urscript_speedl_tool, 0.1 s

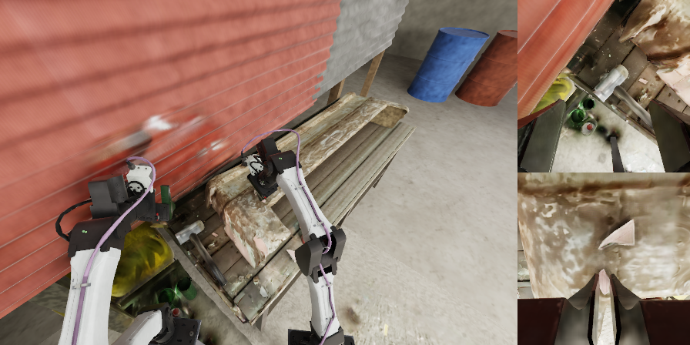R 19 625 488, -34 88 34, 73 2 69, 11. L -306 546 391, 8 53 84, 100 0 -10, 87. Camera 869, 1 71 70, 100 -1 0

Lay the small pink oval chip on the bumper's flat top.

speedl(in_tool([-0.003, 0.006, 0.001, 0.00, 0.00, 0.00]), a=5) # right
rq_move(255) # right
speedl(in_tool([0.000, 0.000, 0.000, 0.00, 0.00, 0.00]), a=5) # left
rq_move(0) # left
